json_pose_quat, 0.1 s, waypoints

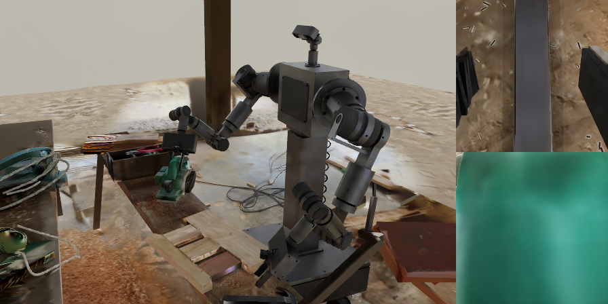R 562 -163 201, 33 54 -77, 85 -53 0, 42. L 477 641 111, 53 -21 -82, -37 -93 0, 47. Camera 939 1617 935, -32 -88 -34, -94 34 0
{"right": {"position": [0.562, -0.163, 0.201], "rotation": [0.165, -0.823, -0.457, -0.294], "gripper": 0.042}, "left": {"position": [0.477, 0.641, 0.111], "rotation": [0.057, 0.937, -0.182, 0.291], "gripper": 0.047}}

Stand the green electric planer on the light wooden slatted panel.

{"right": {"position": [0.561, -0.152, 0.203], "rotation": [0.166, -0.821, -0.458, -0.296], "gripper": 0.000}, "left": {"rotation": [0.061, 0.936, -0.184, 0.293], "gripper": 0.046}}
